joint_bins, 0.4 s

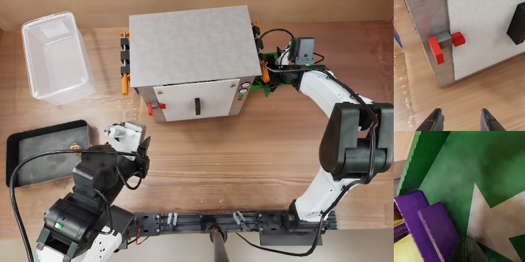R joints -1 116 77 -17 -36 51, 485 -161 90, 46 57 -67, -45 -51 -74, 0. L joints -25 33 40 -43 -3 -1, 216 169 231, 76 -28 -58, -35 -94 -1, 26. Camera 64 30 783, 30 0 -96, -2 -100 -1

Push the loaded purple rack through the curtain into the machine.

133 127 126 132 131 133 0 128 128 128 128 128 128 69
